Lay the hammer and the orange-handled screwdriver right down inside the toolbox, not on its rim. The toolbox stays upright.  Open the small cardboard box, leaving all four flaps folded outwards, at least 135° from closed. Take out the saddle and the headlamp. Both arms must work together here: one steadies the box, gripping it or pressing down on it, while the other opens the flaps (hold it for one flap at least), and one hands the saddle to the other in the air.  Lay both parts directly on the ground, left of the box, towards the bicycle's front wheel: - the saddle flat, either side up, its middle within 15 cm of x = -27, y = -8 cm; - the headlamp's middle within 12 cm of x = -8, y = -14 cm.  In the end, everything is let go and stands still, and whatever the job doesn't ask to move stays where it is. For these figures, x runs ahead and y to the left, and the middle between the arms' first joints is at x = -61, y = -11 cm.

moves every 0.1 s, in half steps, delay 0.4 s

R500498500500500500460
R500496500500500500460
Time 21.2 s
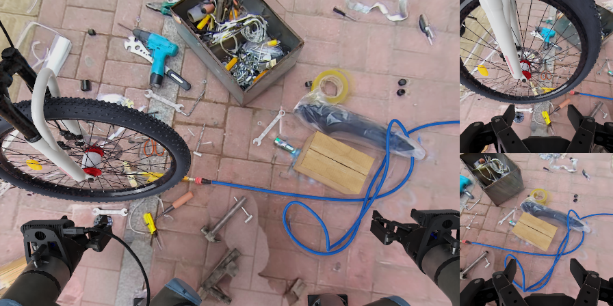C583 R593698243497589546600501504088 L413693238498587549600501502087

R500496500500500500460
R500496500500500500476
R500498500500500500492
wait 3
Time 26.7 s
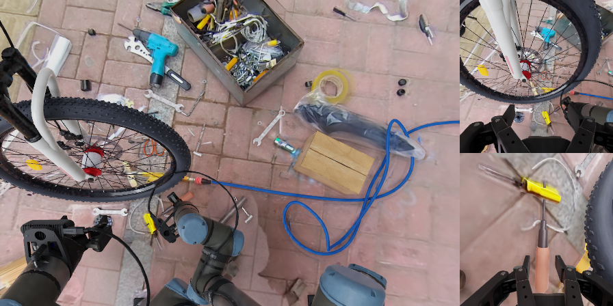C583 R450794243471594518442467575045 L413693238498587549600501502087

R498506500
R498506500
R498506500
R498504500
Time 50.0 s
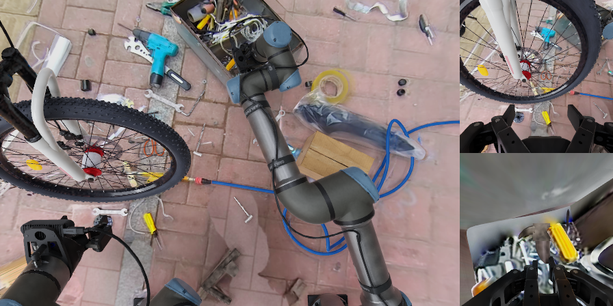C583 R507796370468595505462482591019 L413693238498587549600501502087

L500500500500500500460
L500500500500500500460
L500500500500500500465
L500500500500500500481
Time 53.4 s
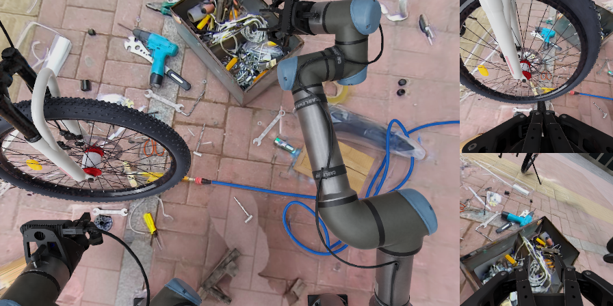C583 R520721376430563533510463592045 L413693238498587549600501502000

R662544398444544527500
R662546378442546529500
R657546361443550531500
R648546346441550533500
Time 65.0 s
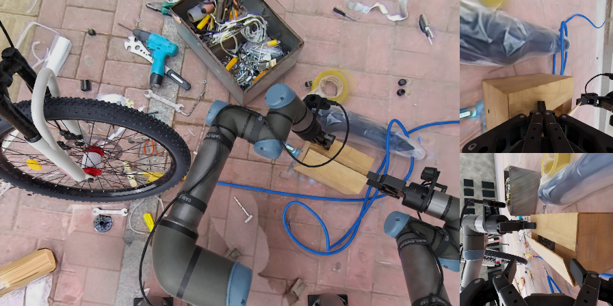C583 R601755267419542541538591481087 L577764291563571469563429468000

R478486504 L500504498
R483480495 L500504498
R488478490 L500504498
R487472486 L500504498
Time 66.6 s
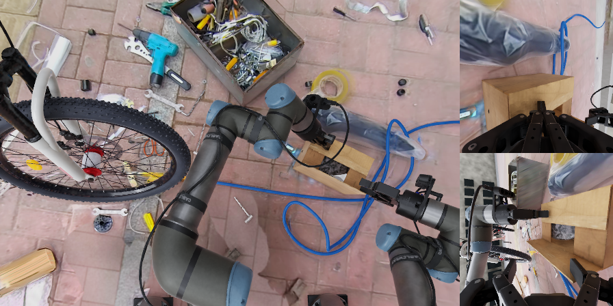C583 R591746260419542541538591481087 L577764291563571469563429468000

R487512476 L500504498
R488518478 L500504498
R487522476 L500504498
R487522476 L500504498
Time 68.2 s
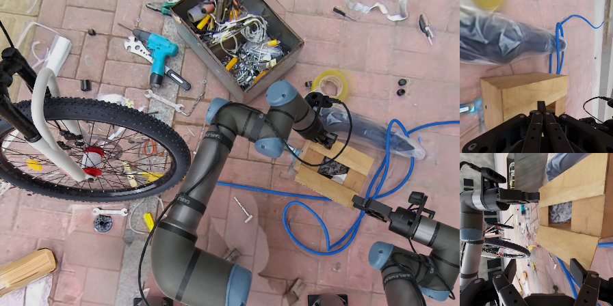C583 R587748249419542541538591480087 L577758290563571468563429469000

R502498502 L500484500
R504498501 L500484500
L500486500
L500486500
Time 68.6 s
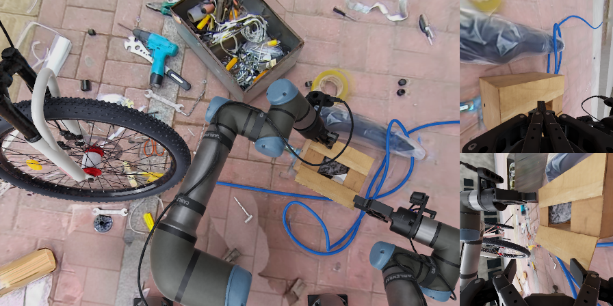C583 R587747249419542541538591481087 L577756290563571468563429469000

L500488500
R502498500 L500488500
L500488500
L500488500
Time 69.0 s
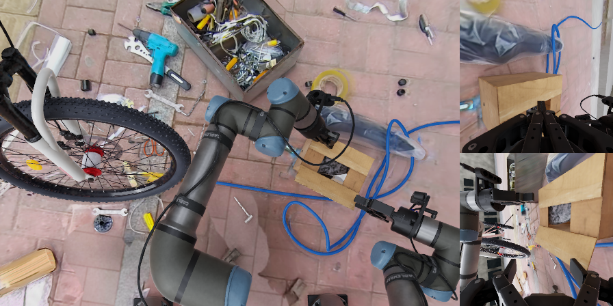C583 R588747249419542541538591480087 L577754290563571468563429469000

L500488500
L500488500
R502500500 L500488500
L500488500
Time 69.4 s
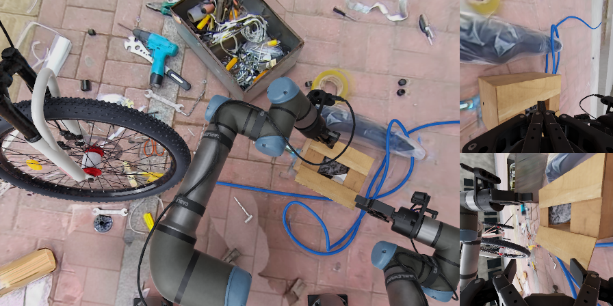C583 R588747249419542541538591481087 L577753290563571468563429469000

L500488500
L500488500
R502500500 L500490500
L500490500
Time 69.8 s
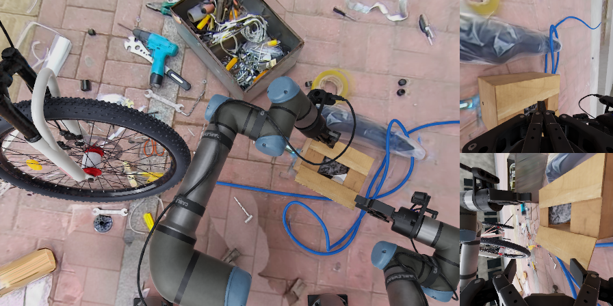C583 R588747249419542541537591481087 L577752290563571468563429469000

L500492500
L500494500
L500496498
L500496498
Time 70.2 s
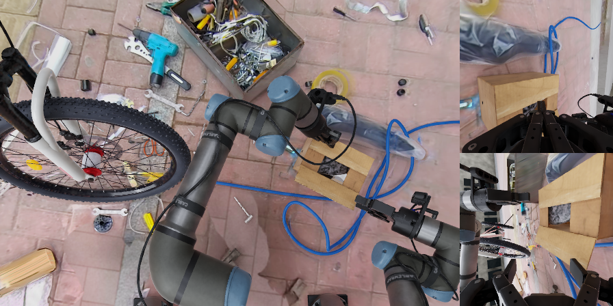C583 R589747249419542541538591481087 L577751290563571468563429469000

L500496500
hold
hold
R511502516
R534512553
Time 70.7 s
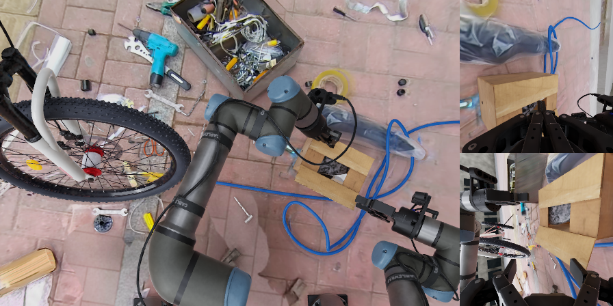C583 R589747249419542541538591481087 L577750290563571468563429469000

R565530598
R584550621
R587558616
R564548580
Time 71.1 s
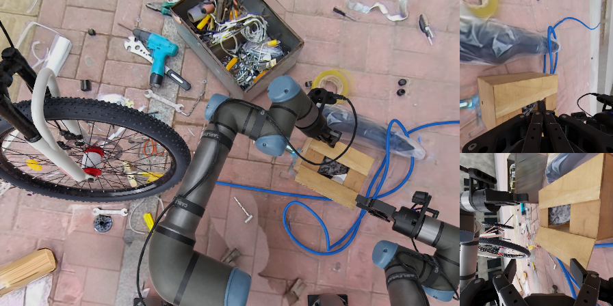C583 R590747250419542541538591481087 L577750290563571468563429468000

R532526539
R508510509
hold
hold
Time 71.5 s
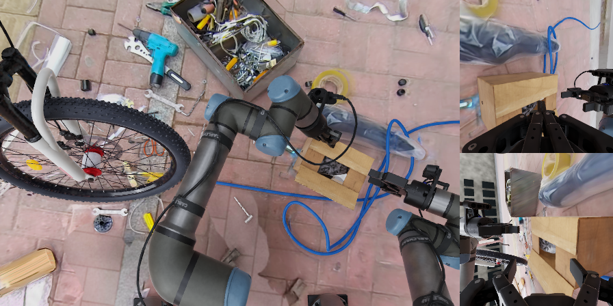C583 R604755270419542541538591481087 L577750290563571468563429469000

hold
L500504498500496502500
L499512494501486508500
L494518489503472516500
L491518483504462522500
L488516482506458519500
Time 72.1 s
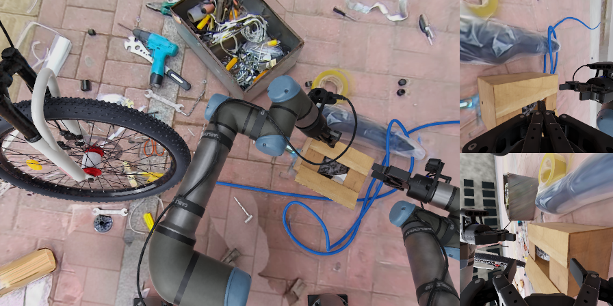C583 R606757273419542541538591481087 L577750290563571468564429469000

L489512484505460515500
L492504489505472507500
L497498496503486504500
L500494500
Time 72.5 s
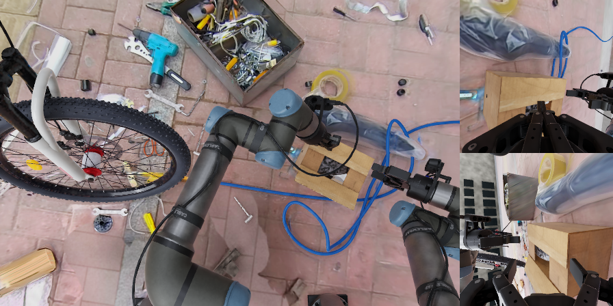C583 R606757273419542541538591481087 L576754288560577480575437480000

L500494500
L500494500
L500494500
L500494502
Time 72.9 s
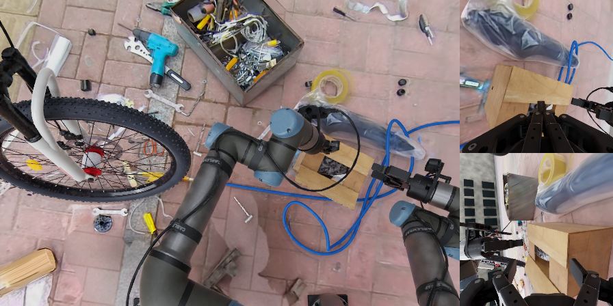C583 R606757273419542541538591481087 L575756286558581491580441490000

hold
hold
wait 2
L498504498500496500500
L497514494501486504500
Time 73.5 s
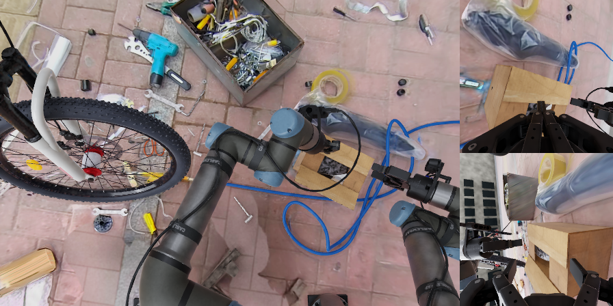C583 R606757273419542541538591481087 L575755287558581491580441490000

L492530489501472506500
L489540484501460508500
L484542479501452504500
L483536475502448502500
L481530473502450498500
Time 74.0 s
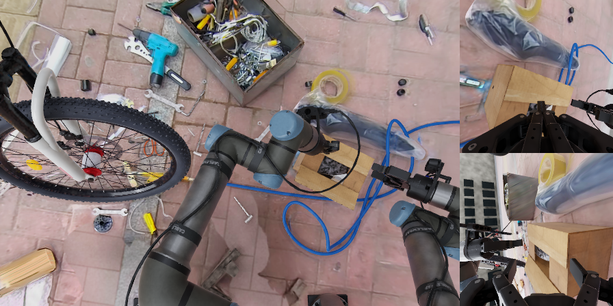C583 R606757273419542541538591481087 L574757286558581495581442494000

L483522475502458498500
L486514482500474498500
L494506491500488498500
L497506496
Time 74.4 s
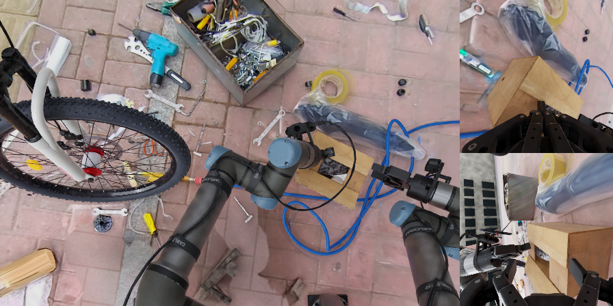C583 R606757273419542541538591481087 L572763283555583512581444518000

L500506498
L500504498
L500504498
L500504498
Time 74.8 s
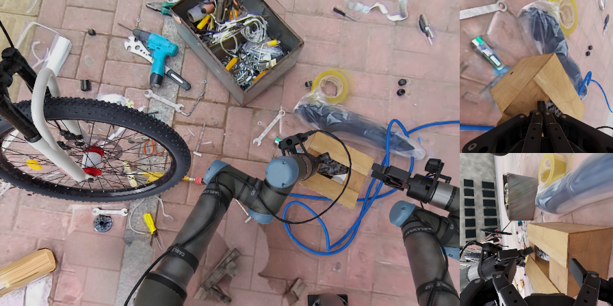C583 R606757273419542541538591481087 L570765280554582521576442530000

L500504498
L500504498
L500504498
L500504498
L500504498
L500504498
L500504498
L500504498
R493504503 L500504498
R489510504 L500504498
R487512505 L500504498
R491506504 L500504498
R491496504 L500504498
R491492504 L500504498
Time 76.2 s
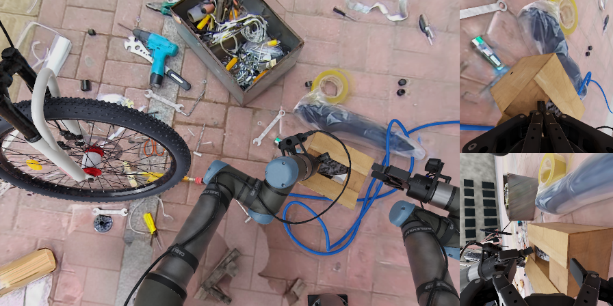C583 R606757273419542541538591481087 L570765280554582521576442530000

R491490504 L500504498
R493484503 L500504498
R493478503 L500504498
R495470505 L500506498
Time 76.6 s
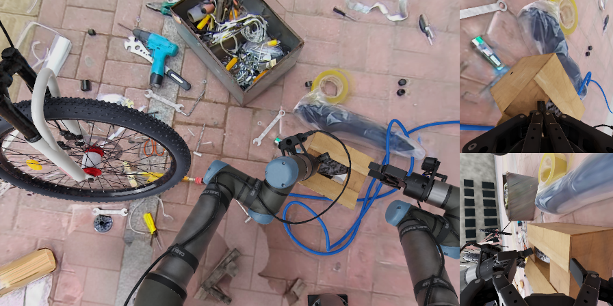C583 R604758274419542541537591480087 L570765280554582521576442530000

R498468509 L500506498
R498468509 L500506498
R497480507 L501506496
R496490501 L501506496
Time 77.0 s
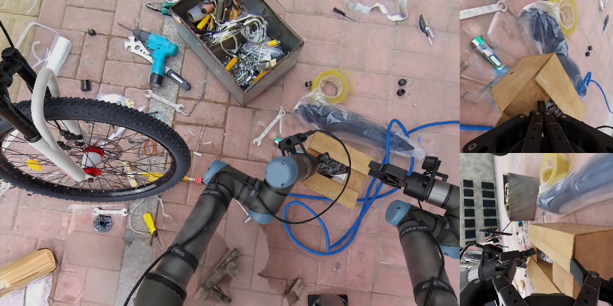C583 R603756274420543541538591480088 L570765280554582521576442530000

R496496501 L501506496
R496496501 L501506496
R496496501 L501506496
R496496501 L501506496
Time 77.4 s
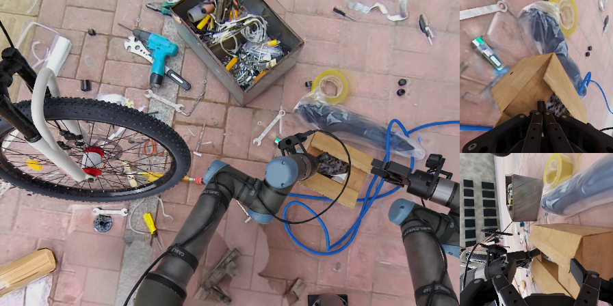C583 R604752276420543541538591480088 L569765280554582521576442530000

R496496501 L501506496
R496496501 L501506496
R496496501 L501506496
R496496501 L501506496
R496496501 L501506496
R496496501 L501506496
R496496501 L501506496
R503496495 L501506496
R511496492500498500500 L501506496
R508508488 L501506496
R500520490 L498504500
R494530489 L498504500
R497522493 L500504500
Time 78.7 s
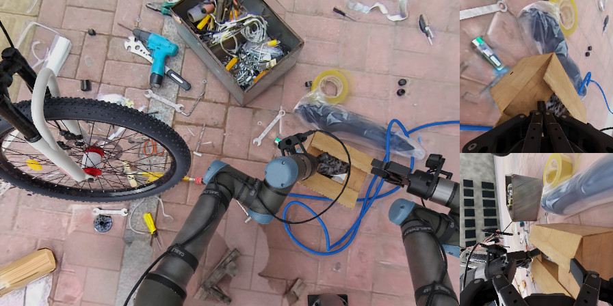C583 R604752275419542541537591480087 L570765280554581521576442530000

R488510500 L500504500
R481500508 L500504500
R476492513 L500504500
R479486516 L500504500
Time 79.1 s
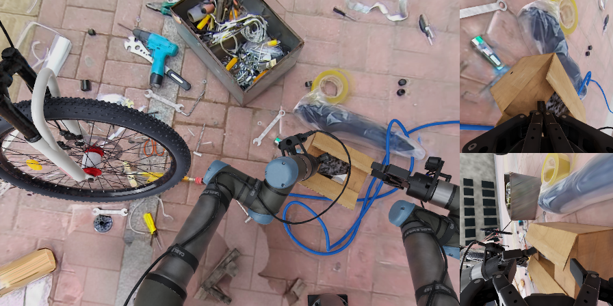C583 R604755273419542541538591481087 L570765280554582521576442530000

R482484514 L500504500
R490478514 L500504500
R501474514 L500504500
R505468517 L500504500
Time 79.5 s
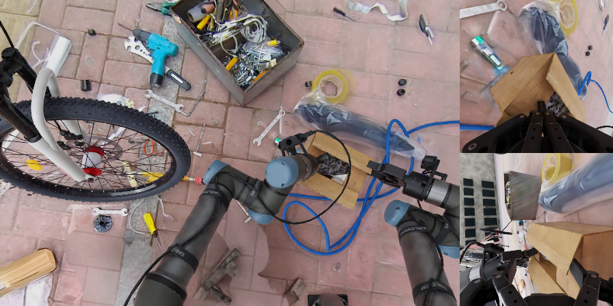C583 R601755275419542541538591481087 L570765280554582521576442530000

R503474514 L500504500
R505480517 L500504500
R508486523 L500504500
R513486528 L500504500
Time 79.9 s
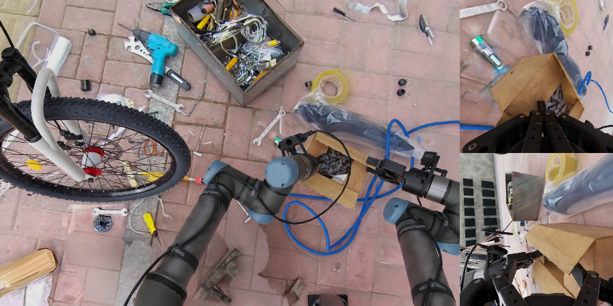C583 R600751277419542541538591480087 L570765280554582521576442530000

R513488528 L500504500
R513490524 L500504500
R513496526 L500494500
R513502526 L500484500
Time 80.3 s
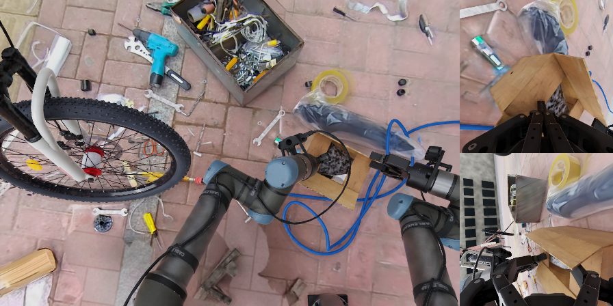C583 R601748281419542541538591481087 L570765280554582521576442530000

R516506530 L500474500
R515506528 L500466502
R515506528 L500466502
R511504524 L500470502
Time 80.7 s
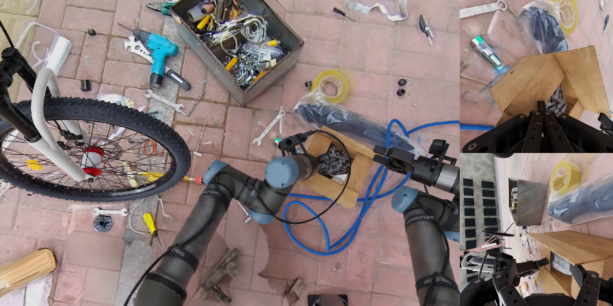C583 R604746285419543541538591481087 L570765280554582521576442530000

R510508522 L500472502
R508510519 L500474502
R507514517 L500474502
R507512515 L501474504
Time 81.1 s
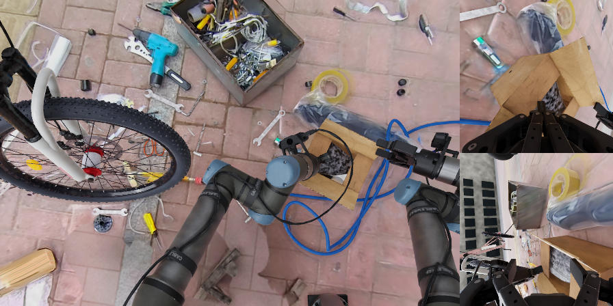C583 R607747291419543541538590481087 L569760280554582520576443530000

R507512513 L501476504
R506508511 L501478504
R506508509 L500480502
R506506509 L500482502
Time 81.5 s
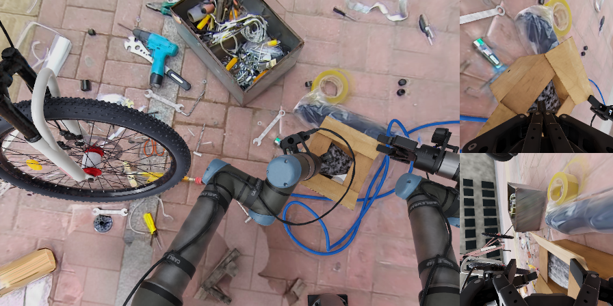C583 R608749294419543541538590480087 L569757279554582520576443530000

R504508509 L500482502
R503506507 L500486502
R502492502 L500478502502500500540
R501476496 L500470502502500500540
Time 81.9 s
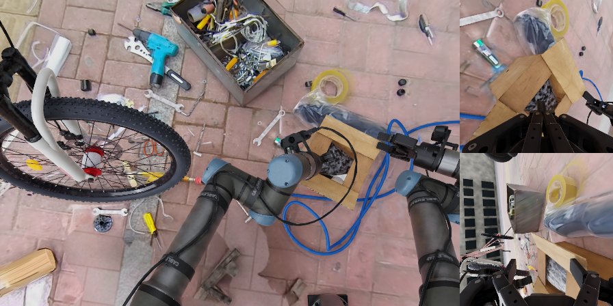C583 R609751296419543541538590481087 L569754280554582520576443530000

R502468491 L500464502502500500540
R501478496 L502476502502500500540
R502490498 L502486502502500500539
L502494502502500500526
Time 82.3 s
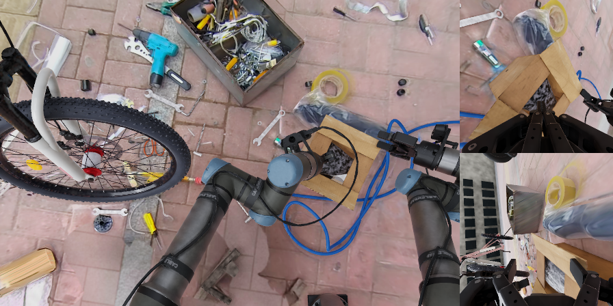C583 R609751297419543540538590480087 L569752280553582520576443530006

L500494502500500500514
L500494502
L500496502
hold
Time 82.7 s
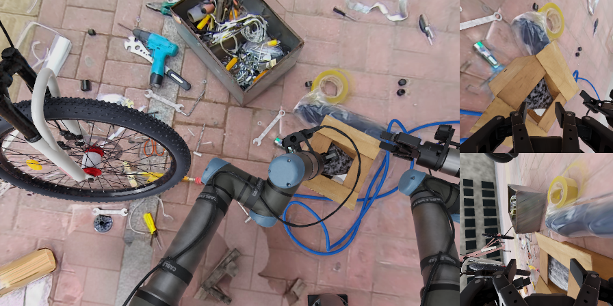C583 R610748296419543541538590480087 L569749280553582521576443530063

hold
hold
hold
L500502500502502502500
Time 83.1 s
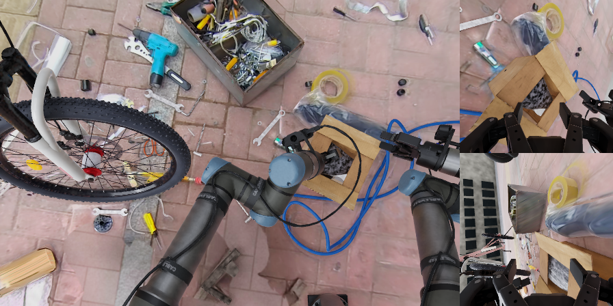C583 R610748296419543541538590480087 L570748280553582521576443530065

L497508496509504506500
L495516495519508513500
L490524488530512521500
L485526486537516526500
L480526481545518532500
L476520480550518537500
L469512475555518543500
L460500473557518544500
